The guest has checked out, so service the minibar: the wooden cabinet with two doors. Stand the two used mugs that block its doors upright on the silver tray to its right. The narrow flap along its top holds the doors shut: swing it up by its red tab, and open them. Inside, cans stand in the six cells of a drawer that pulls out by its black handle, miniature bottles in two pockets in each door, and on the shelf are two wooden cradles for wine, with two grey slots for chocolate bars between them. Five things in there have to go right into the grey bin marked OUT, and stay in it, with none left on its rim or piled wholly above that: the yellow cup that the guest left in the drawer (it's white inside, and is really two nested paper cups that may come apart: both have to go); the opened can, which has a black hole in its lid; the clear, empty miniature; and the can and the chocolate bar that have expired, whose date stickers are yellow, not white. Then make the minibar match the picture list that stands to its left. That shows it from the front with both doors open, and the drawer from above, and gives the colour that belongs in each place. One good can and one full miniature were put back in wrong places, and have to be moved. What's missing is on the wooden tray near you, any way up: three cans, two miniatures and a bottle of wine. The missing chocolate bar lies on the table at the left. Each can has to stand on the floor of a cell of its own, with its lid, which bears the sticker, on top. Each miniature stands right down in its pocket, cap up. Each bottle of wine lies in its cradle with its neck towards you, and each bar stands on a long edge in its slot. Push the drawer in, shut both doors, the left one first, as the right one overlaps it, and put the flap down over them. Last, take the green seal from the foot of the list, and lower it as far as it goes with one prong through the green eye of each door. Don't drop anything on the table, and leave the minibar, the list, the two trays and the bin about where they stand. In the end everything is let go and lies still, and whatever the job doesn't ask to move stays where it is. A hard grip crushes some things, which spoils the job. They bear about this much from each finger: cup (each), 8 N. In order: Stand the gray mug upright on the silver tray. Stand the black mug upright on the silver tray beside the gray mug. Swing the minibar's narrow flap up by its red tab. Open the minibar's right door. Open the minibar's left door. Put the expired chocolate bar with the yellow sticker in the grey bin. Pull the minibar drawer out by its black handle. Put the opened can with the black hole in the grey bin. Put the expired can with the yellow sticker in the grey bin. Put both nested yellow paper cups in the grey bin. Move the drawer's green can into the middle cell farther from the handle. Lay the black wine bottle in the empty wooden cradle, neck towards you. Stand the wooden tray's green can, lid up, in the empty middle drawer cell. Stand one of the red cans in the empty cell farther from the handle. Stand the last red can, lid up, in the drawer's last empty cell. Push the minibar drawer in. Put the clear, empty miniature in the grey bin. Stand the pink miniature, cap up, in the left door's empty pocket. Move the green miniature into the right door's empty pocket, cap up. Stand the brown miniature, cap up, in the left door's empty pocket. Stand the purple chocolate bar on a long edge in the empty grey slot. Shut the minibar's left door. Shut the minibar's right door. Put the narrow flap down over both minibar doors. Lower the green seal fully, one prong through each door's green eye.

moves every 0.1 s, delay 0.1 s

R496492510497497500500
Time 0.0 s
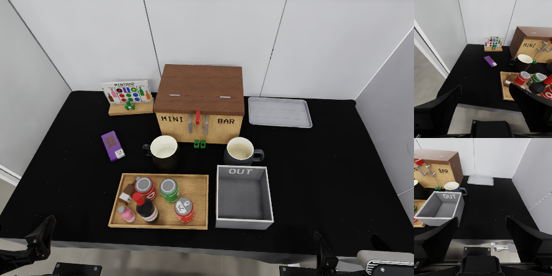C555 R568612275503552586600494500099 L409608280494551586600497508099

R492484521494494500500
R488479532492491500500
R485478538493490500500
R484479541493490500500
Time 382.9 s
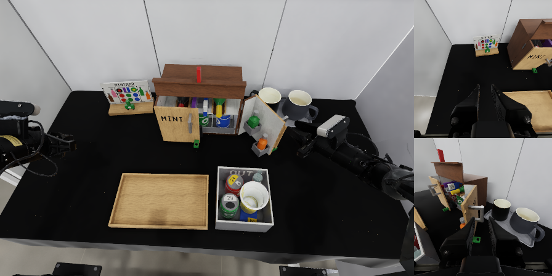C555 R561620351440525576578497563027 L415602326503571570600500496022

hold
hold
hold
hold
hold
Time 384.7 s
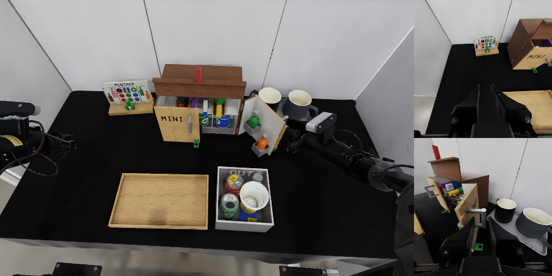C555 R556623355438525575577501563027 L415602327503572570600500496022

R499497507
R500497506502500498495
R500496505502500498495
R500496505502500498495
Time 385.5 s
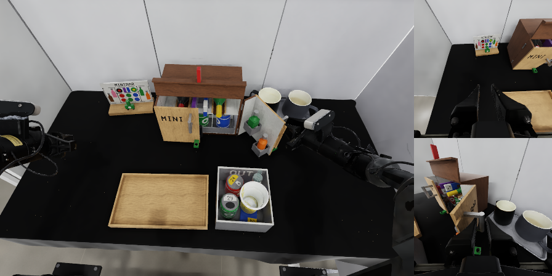C555 R555623358438524575577499564017 L415602327503572570600500496022

R500500500500500500495
R500500500500500500495
R500500499500500500495
R500500499500500500495
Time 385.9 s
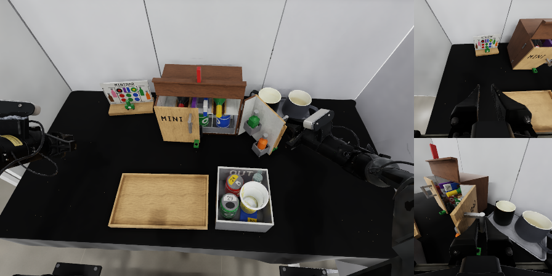C555 R555622358439524575577499564010 L415602327503572570600500496022

R500500500500500500495
R500500500500500500495
R500500500500500500507
hold
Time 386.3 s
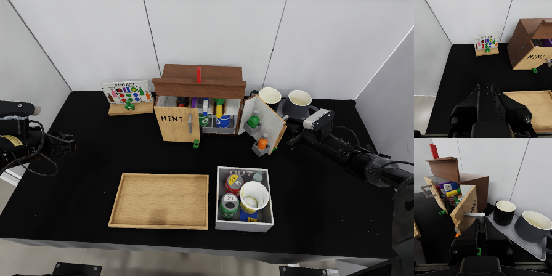C555 R555622358439524575577499564010 L415602327503572570600500496022

hold
hold
R493501487499502500500
R487501474499504501500
R478502465499506501500
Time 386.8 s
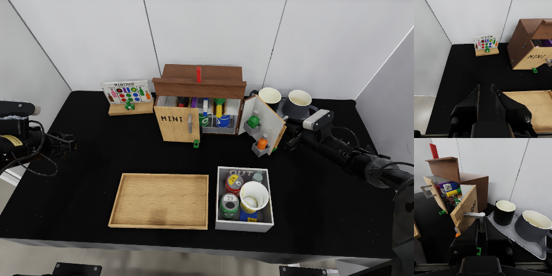C555 R555622357440525576578499562010 L415602327503572570600500496022

R472502463500506501500
R474501469500505501500
R468501472500504501500
R463500473500503501500
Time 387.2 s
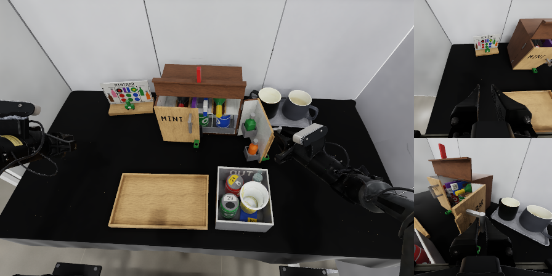C555 R548623347447525581583499555010 L415602327503572570600500496022

R464500476500503501500
R459500480500502501500
R456499483500503501500
R468499489
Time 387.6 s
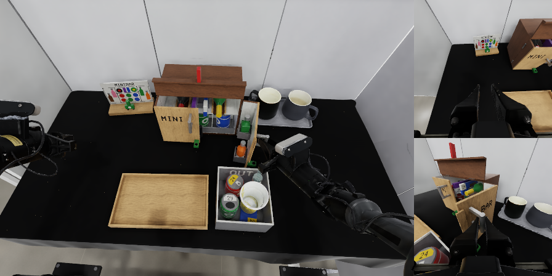C555 R537623340451525583586499551010 L415602327503572570600500496022

R471499493500503501500
R469499496500504501500
R461499498500505501500
R457498502501506501500
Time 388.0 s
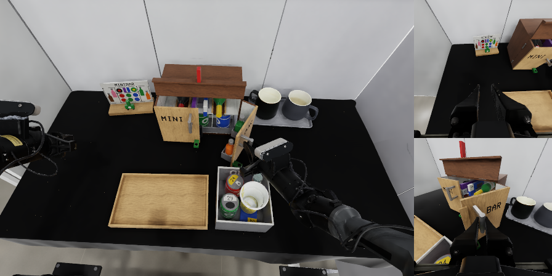C555 R526623338455525585588499547010 L415602327503572570600500496022

R455497508501506501500
R456497513501507501500
R464497513501506501500
R468497517501506500500
